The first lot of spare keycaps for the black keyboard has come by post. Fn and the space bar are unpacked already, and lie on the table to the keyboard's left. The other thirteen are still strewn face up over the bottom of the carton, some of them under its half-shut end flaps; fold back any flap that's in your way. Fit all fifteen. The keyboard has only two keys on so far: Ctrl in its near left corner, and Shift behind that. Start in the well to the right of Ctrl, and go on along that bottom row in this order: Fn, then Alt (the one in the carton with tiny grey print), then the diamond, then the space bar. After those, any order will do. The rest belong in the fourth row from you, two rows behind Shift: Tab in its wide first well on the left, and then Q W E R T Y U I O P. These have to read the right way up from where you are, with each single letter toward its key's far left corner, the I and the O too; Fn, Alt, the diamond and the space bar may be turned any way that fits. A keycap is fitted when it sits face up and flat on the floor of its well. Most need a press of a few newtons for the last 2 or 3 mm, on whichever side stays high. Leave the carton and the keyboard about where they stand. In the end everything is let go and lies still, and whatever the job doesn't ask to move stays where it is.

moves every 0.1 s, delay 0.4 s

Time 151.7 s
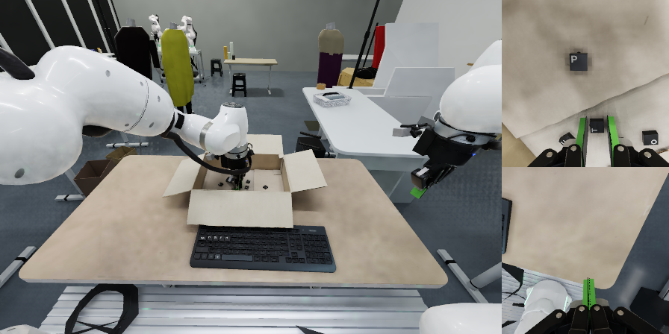C537 R612594344500600500594500534000e598517226 L488642398500600500543500590025e421528310

L500500500500500500478
L500500500500500500486
L500500500500500500486
L500500500500500500486
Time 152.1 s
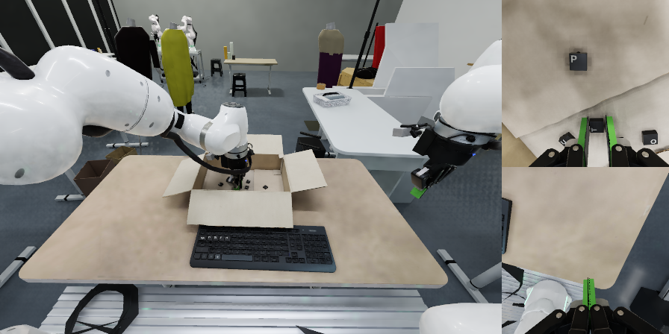C537 R612594344500600500594500534000e598517226 L488642398500600500543500590018e421528310

L500475499500502500490
L500451498500503500490
L498449492500510501490
L498470488500517501490
L500490488500519501490
L500489489500519500490
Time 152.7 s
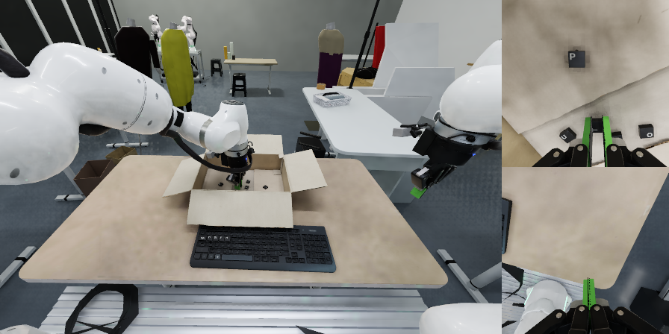C537 R612594344500600500594500534000e598517226 L488636398501600500545500590014e421527309

L498483489500518500490
L497485488500518501490
L498487488501519501490
L499487488501519500490
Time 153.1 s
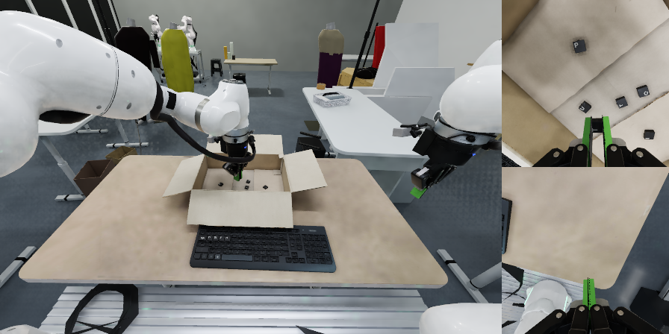C537 R612594344500600500594500534000e598517226 L488623394500600500565500576014e417522303

L498487488500519500490
L497487488500519501490
L499490487500518501490
L499493485500518501490
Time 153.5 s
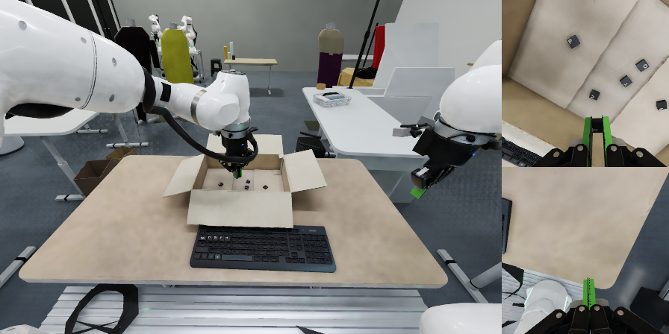C537 R612594344500600500594500534000e598517226 L488617389500600501584499554014e414519299

L498498483500519501490
L498500482501519501490
L498500481501518500490
L498500482501518500490
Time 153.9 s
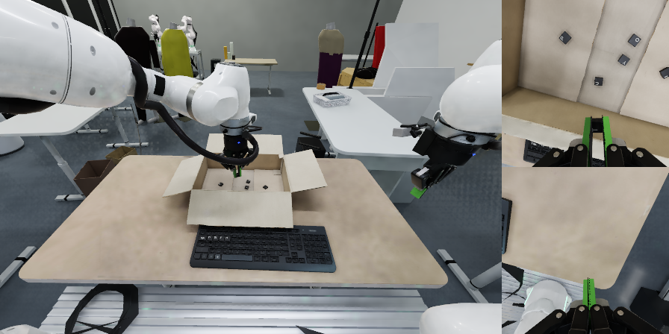C537 R612594344500600500594500534000e598517226 L488612383500600501596499528014e412516295

L499500482500519500490
L500501482500519500490
L500502482501518501490
L499503482501518501490
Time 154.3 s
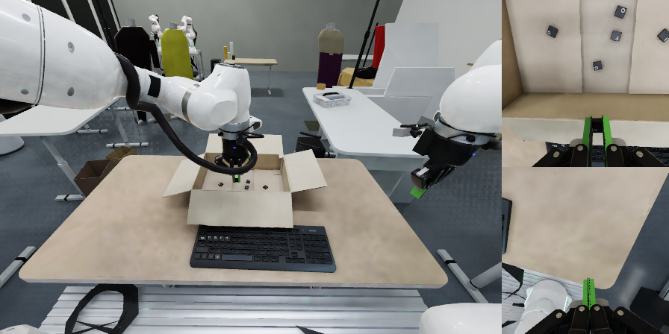C537 R612594344500600500594500534000e598517226 L488611376500600502600500500014e409514290

L499506483501519501490
L499509485501519500490
L499511486501519500490
L499511485501518501490
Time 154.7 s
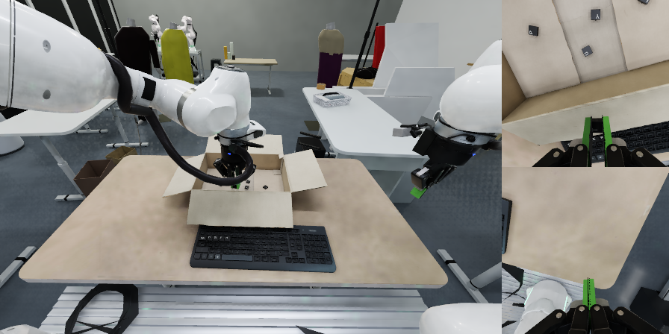C537 R612594344500600500594500534000e598517226 L488611368500600502596501472014e407512286

L500510485500518501490
L499510486501519501490
L499510486501519500490
L499511485501519500490
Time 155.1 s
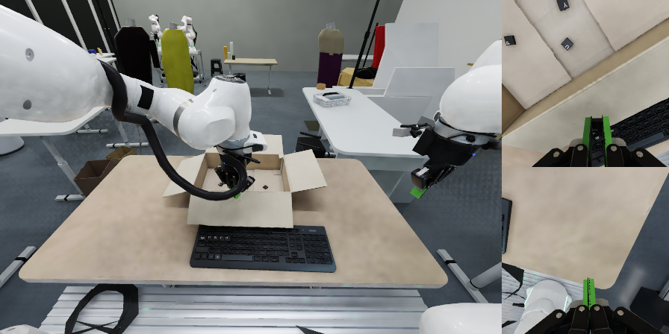C537 R612594344500600500594500534000e598517226 L488615361500600503584502445014e406511282

L499511485500518501490
L500511485500518501490
L500510485501519501490
L499510485501519500490
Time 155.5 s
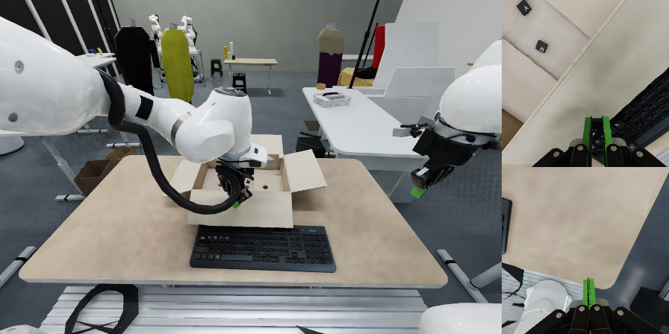C537 R612594344500600500594500534000e598517226 L488619355500600504564503424014e405510280

L499510485501519501490
L499511486501518501490
L500511485501518501490
L499511485501519501490
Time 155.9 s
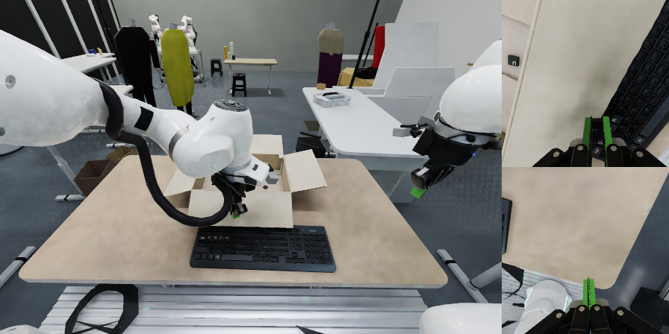C537 R612594344500600500594500534000e598517226 L488624349500600504540504408014e404510278

L499513490501513501490
L500513495500506500490
L500513499500504500490
L500511499500503500490
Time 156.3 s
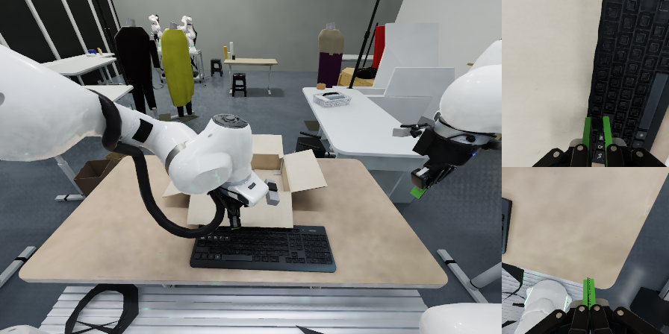C537 R612594344500600500594500534000e598517226 L488628342500600505513505401014e404510276

L500509499501503500490
L500508499
L500508498500502500490
L500507499500503501490
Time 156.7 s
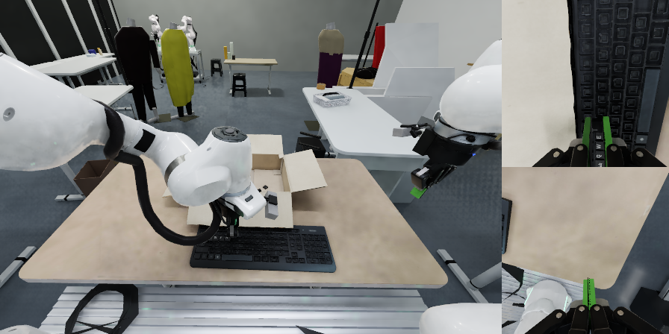C537 R612594344500600500594500534000e598517226 L488633340500600505502505400014e404510276

L500507499
L500504499
L500502500
hold
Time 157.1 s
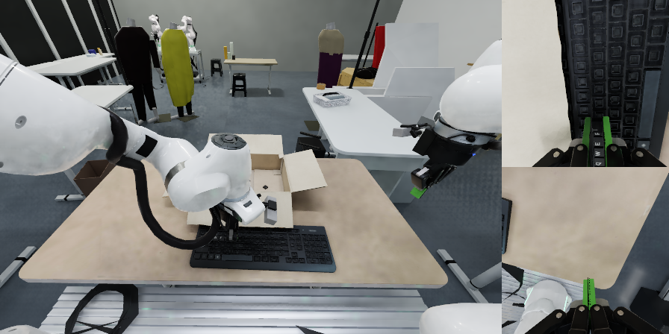C537 R612594344500600500594500534000e598517226 L488636339500600505499505400014e405510277

hold
L500501500
L499502500
L499504500
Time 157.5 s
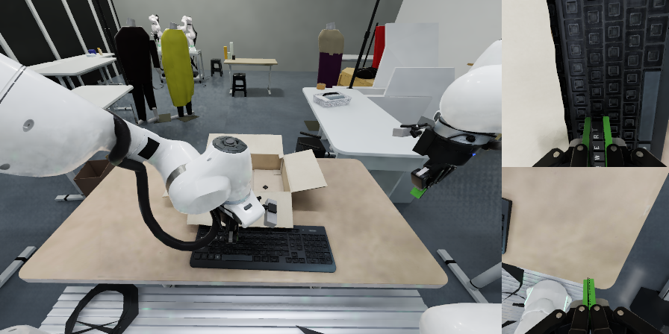C537 R612594344500600500594500534000e598517226 L488638339500600505498505400014e406510278

L500505501
L500506501
L500506501
L500503501
L500502501
L500502501
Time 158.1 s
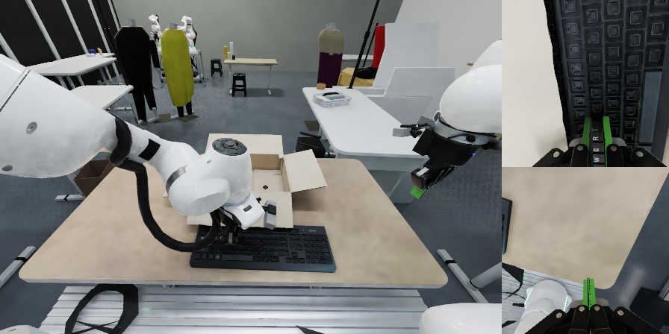C537 R612594344500600500594500534000e598517226 L487639339500600505498505400014e406510278

L500502501
hold
hold
hold
hold
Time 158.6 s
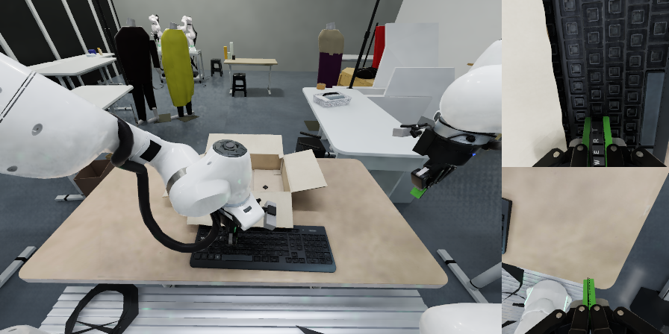C537 R612594344500600500594500534000e598517226 L487640339500600505498505400014e407511279

L501499500500501500514
L501497500500501500508
L501494500500500500508
L499493499
L497495498
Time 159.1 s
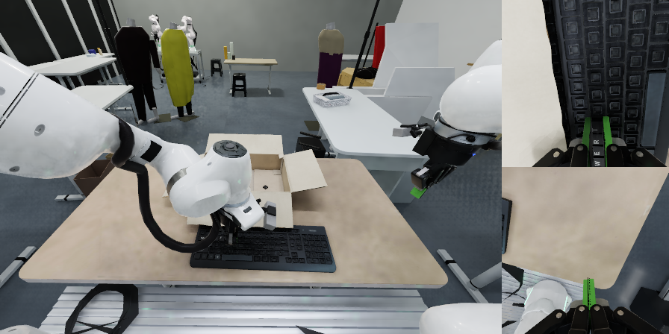C537 R612594344500600500594500534000e598517226 L487640339500600505497505400014e407511279

L498498498
L498500498
L499500498
hold
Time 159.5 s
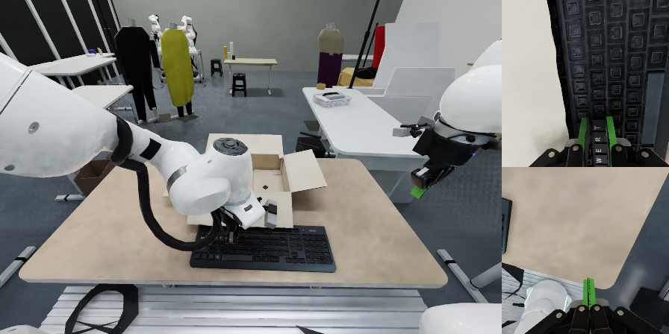C537 R612594344500600500594500534000e598517226 L488638339500600506497506400022e406510278

hold
hold
L499500500500500500478
L499500500500500500478
L499503500500500500481
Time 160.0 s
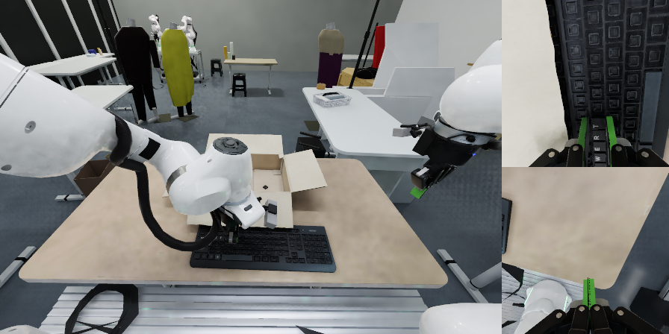C537 R612594344500600500594500534000e598517226 L488638339500600505497505400022e406510278

L499505500500500500492
L500507501
L501507502
L501505502
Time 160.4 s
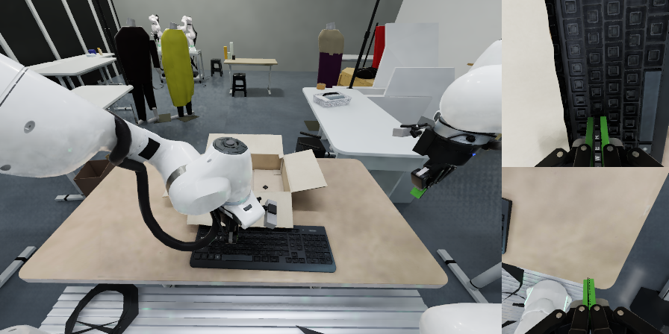C537 R612594344500600500594500534000e598517226 L487638339500600505497505400004e406510278

L500502501
L500502501
L500502501
L500502501
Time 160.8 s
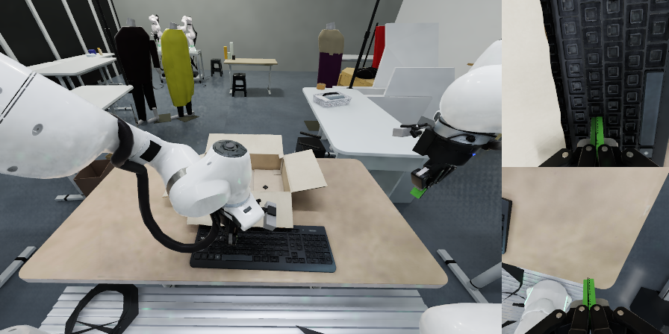C537 R612594344500600500594500534000e598517226 L487640339500600505497505400000e407511279

L500502501
L500502501
L500502501
L500503501
L500504501
L500504501
L500504501
L500504501
L500504501
L500504501
L500504501
L500504501
L500504501
L501483509500501500525
L502462516500502500525
L503452529499503500522
L504459535498505500512
L506471542498505500500
L507471543498505501500
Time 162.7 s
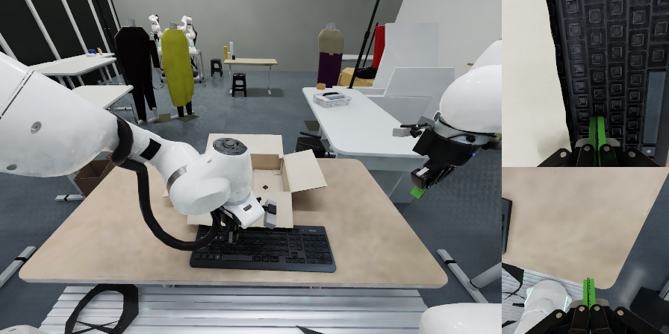C537 R612594344500600500594500534000e598517226 L488636341500600506496506400008e406511279

L507474537498505501500
L506482533499504501500
L505488532499503501500
L503492518
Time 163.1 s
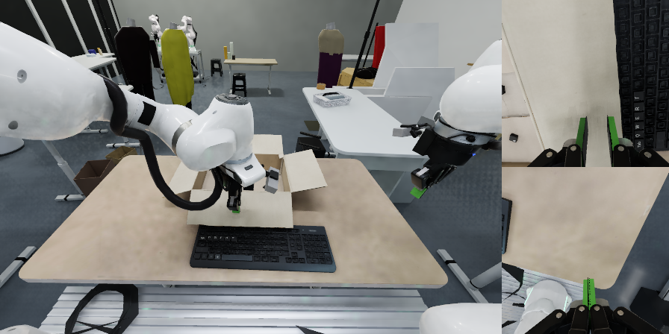C537 R612594344500600500594500534000e598517226 L490619356501600504489504401025e406511281

L503496521499502500500
L504501528500504500500
L505503539499504500500
L504501523
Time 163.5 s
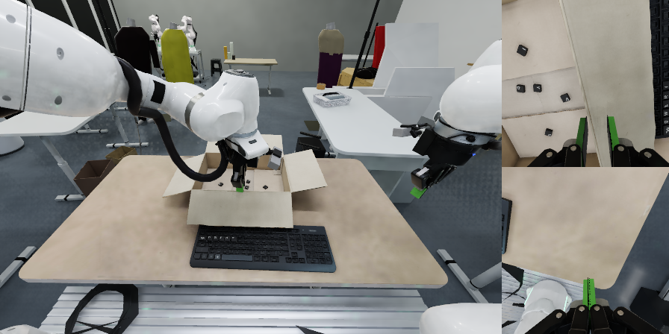C537 R612594344500600500594500534000e598517226 L492612370500600503484503401025e410513288

L504506517499502501500
L503513521500503500500
L504521532500504500500
L503514522
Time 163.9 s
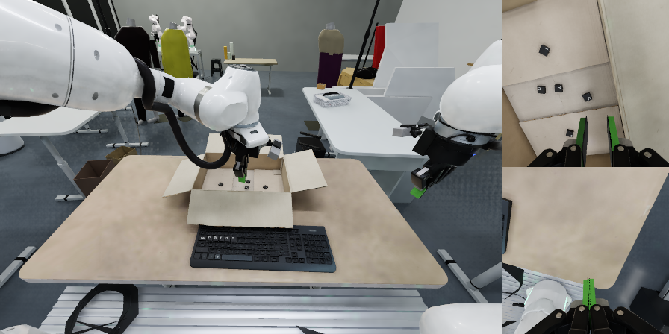C537 R612594344500600500594500534000e598517226 L493613381500600502480502402025e414517296

L504512515500502501500
L503517516500503501500
L503527522499503500500
L503520517
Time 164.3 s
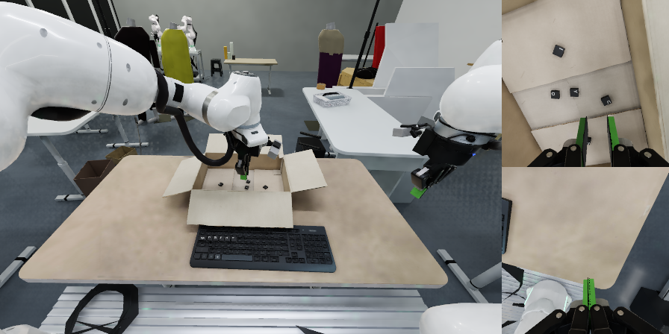C537 R612594344500600500594500534000e598517226 L495619391500600501476501403025e418522303

L502512508
L502511502
L501517503
L501515505500501500500
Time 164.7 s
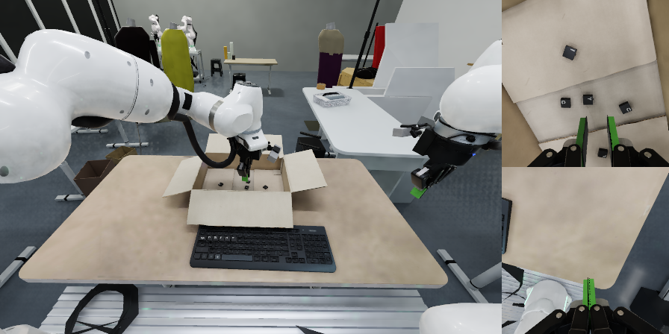C537 R612594344500600500594500534000e598517226 L496627397500600500472500404025e421528310

L500509504
L501506503
L501507503
L501507503
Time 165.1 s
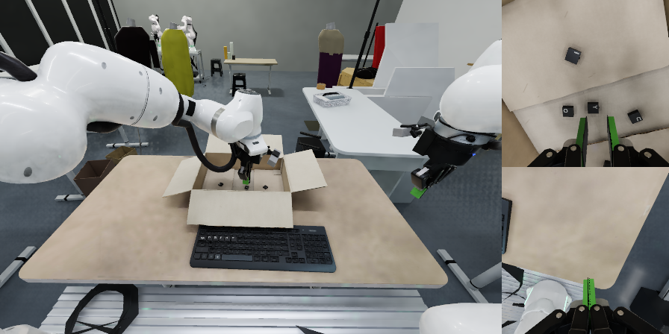C537 R612594344500600500594500534000e598517226 L496633399500600500472500404025e422530312

L501507503
L500507503
L500504502
L500501502
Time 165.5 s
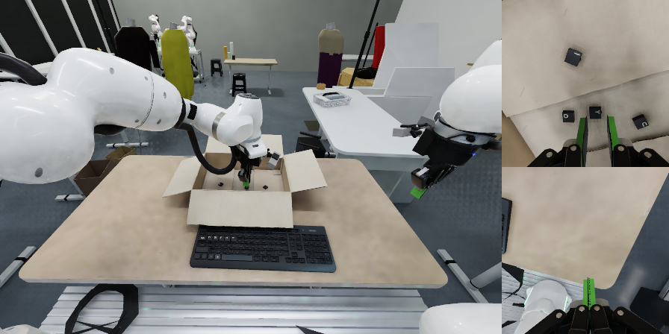C537 R612594344500600500594500534000e598517226 L496636400500600499471499404025e423532314

hold
hold
hold
hold
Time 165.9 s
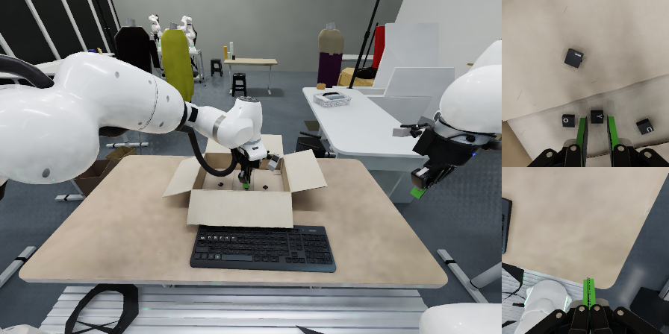C537 R612594344500600500594500534000e598517226 L497638400500600499471500404025e423533315

L501503500
L501506500
L501509500
L500508500500501500500
L500507500
L500505500
L500503501
hold
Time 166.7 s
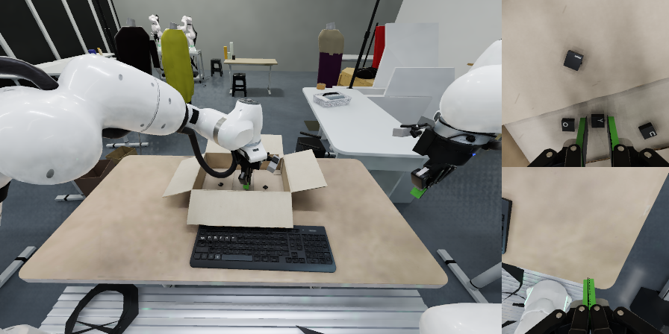C537 R612594344500600500594500534000e598517226 L497640400500600499471499404025e424533315

hold
hold
hold
L500500500501500500475
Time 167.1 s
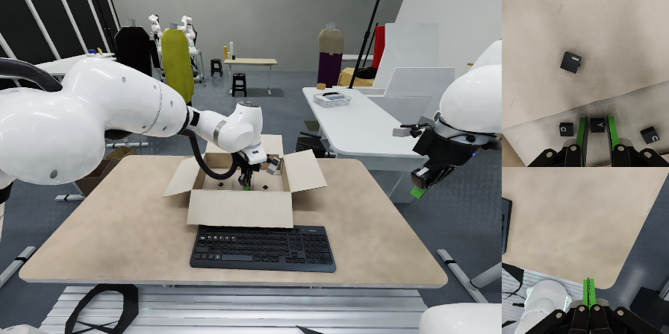C537 R612594344500600500594500534000e598517226 L497642400500600499470499405025e424534316

L500501500501500500475
L500501499500500500478
L500500499500500500486
L500500499500500500486
L500500499500500500486
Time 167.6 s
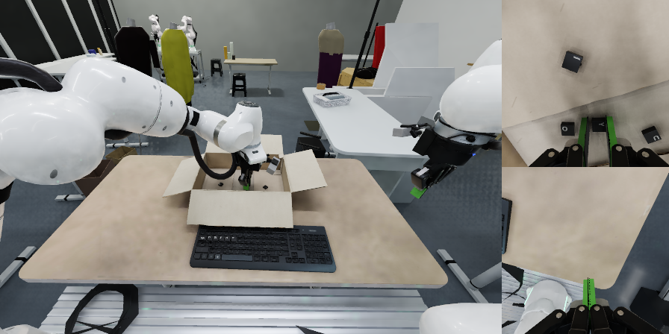C537 R612594344500600500594500534000e598517226 L497642400500600500470500405018e424534315

L500476498500498500490
L500451498500497500490
L499450494500490501490
L499472490499483501490
L501494490500481500490
L501492491501482499490
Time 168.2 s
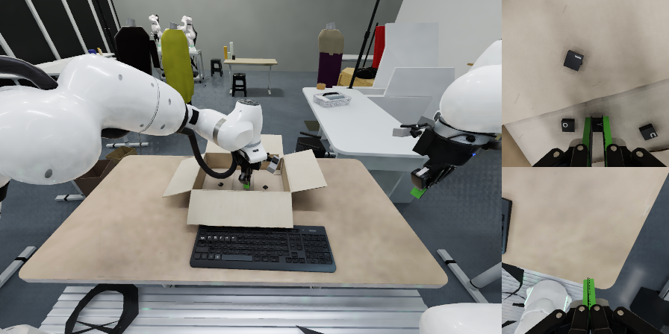C537 R612594344500600500594500534000e598517226 L497636400500600500472501404014e424532314

L499486491501482499490
L499488489500481500490
L499491490500482500490
L500489490501482500490
